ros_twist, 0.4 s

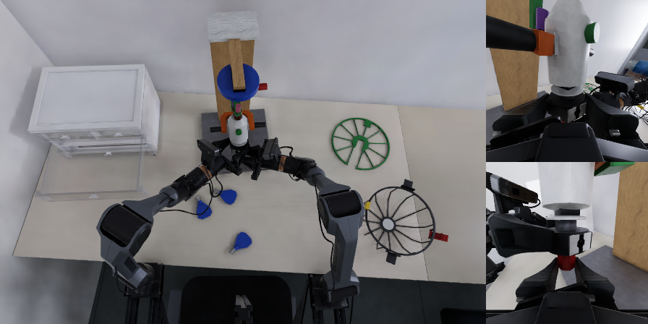R 399 8 150, 23 96 -15, 94 -26 -24, 28. L 406 22 202, 74 -66 -13, -62 -75 24, 62. Camera -6 -3 1088, 37 0 -93, 6 -100 2

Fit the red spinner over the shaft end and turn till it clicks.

right_twist: {linear: {x: -0.001, y: 0.001, z: 0.000}, angular: {x: 0.00, y: 0.00, z: 0.00}}
right_gripper: {position: 0.000}
left_twist: {linear: {x: 0.002, y: 0.005, z: -0.001}, angular: {x: -0.13, y: -0.04, z: -0.47}}
left_gripper: {position: 0.020}
